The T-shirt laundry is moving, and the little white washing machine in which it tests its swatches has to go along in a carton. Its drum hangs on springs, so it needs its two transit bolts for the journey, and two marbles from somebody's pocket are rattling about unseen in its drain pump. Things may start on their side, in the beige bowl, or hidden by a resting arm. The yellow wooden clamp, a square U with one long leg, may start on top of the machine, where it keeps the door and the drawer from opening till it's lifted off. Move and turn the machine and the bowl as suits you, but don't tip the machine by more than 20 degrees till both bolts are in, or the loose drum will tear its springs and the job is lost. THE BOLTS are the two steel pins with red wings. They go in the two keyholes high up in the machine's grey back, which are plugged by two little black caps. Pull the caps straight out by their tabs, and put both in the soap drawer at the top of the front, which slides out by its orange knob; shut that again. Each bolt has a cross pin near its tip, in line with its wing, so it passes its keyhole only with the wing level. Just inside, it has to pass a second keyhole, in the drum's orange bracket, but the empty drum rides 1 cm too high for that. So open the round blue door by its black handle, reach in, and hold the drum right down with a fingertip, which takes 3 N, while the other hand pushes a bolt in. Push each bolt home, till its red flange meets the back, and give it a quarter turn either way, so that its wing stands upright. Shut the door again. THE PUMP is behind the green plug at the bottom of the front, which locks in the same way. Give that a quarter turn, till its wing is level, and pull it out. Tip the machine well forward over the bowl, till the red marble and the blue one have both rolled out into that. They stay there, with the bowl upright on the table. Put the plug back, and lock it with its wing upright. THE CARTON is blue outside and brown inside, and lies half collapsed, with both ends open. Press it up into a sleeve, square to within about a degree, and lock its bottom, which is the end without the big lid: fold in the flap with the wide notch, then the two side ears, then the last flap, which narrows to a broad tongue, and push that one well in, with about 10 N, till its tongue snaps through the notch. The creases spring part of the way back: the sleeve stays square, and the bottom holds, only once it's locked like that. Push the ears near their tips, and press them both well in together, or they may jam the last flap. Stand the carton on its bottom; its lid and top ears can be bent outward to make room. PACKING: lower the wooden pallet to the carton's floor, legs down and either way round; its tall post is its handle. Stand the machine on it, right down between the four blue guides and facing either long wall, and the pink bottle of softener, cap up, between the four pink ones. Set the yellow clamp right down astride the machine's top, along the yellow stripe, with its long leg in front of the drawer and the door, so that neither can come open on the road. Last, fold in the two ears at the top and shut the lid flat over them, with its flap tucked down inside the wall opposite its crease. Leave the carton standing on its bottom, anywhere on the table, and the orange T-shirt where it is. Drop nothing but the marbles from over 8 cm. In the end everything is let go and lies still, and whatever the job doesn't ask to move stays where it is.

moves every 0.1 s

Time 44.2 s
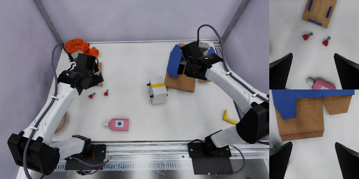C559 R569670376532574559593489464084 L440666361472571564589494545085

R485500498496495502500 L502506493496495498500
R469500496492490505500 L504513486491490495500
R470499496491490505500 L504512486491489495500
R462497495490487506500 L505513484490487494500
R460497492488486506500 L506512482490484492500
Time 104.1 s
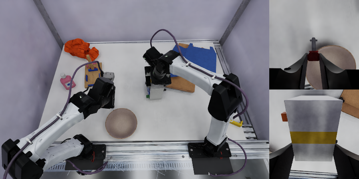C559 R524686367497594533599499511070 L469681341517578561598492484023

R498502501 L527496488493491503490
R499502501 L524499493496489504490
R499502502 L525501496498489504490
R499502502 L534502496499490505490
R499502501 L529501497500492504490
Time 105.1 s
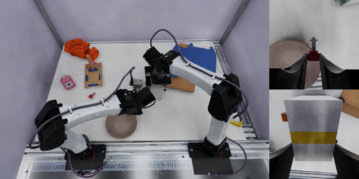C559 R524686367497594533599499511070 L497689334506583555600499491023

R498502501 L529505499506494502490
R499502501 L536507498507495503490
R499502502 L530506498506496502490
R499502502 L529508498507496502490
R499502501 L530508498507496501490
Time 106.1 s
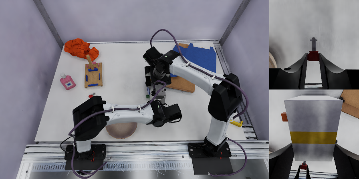C559 R524686367497594533599499511070 L522700329503579561600502492023

R498502501 L531506499508498499490
R499502501 L528505500507498499490
R499502502 L525501502507498498490
R499502502 L526499503508498498490
R499502501 L522502502507499499490
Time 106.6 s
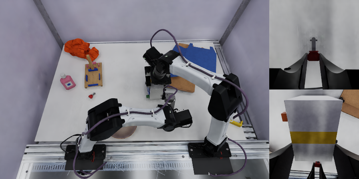C559 R524686367497594533599499511070 L534704328506577563600499492023

R498502501 L517503502507499500490
R498502501 L511501503506499500490
R499502502 L506502505505498500490
R499502502 L503503504505498500490
R499502502 L502505504505498501490
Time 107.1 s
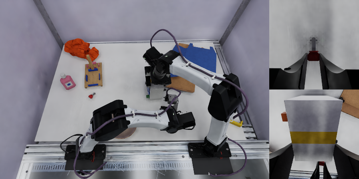C559 R524686367497594533599499511070 L538707328508576564600498491023

R499502501 L500507504505498501490
R499502501 L498508503504498502490
R499502501 L497509503504498502490
R499502501 L495511502504498503490
R499502502 L493511502504499504490
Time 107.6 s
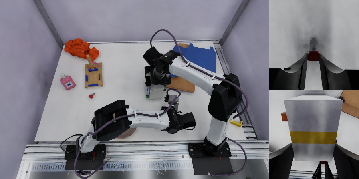C559 R524686367497594533599499511070 L539708328509576565600495492023

R499502501 L492509502504499505490
R499502501 L492505502504499504490
R498502501 L493503502504499504490
R499502501 L493503502504499504490
R499502502 L492503502504499505490
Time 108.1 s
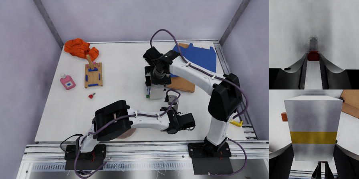C559 R524686367497594533599499511070 L539709329509575566600496492023

R499502502 L493503501503499505490
R499502502 L493503500502499504490
R498502501 L495502500501499503490
R498502501 L497499500
R499502501
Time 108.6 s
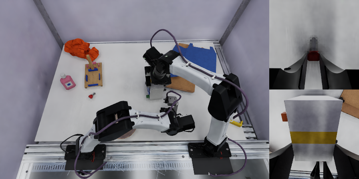C559 R524686367497594533599499511070 L537711329505573568600500493023

R499502502
R499502502 L502499500
R499502501 L502499500
R498502501 L503498500
R498502501 L503498500
R499502501 L503498500
R499502502 L503498500
R499502502 L503499500
R499502501 L502499500500500499514
R499502501 L502499500500500499508
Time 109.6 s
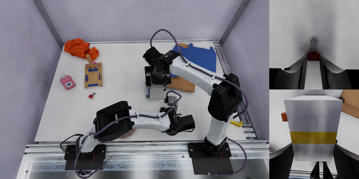C559 R524686367497594533599499511070 L537710329505573568600500493028

R499502501 L501500500500500499507
R499502502
R499502501
R499502501
R498502501 L501500500500500499509
R499502501 L501500500500500500509
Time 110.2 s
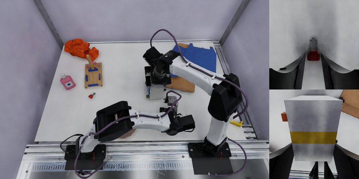C559 R524686367497594533599499511070 L537710329505573568600500493035

R499502502 L501500500500500500507
R499502502
R499502501
R498502501
R499502501 L500492497
R499502502 L499484494
R499502502 L492466494500502500500
R499502501 L485451494500504501500
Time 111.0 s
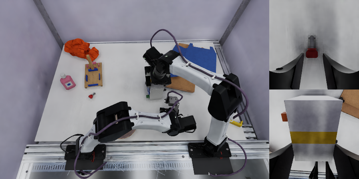C559 R524686367498594533599499511070 L538708327505574568600500492039

R498502501 L471448501500506500500
R498502501 L463448508500507499500
R499502501 L454459512500509500500
R499502502 L451476516499509502500
R499502502 L452487517499510503500
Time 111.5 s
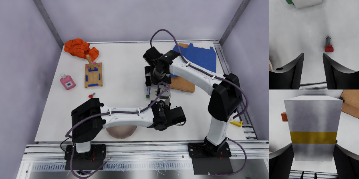C559 R524686367498594533599499511070 L524693330510572568599499487039

R499502501 L454492515498511502500
R498502501 L470493509499510501500
R499502501 L472492510499510499500
R499502502 L471493511499510498500
R499502502 L460497513499511499500
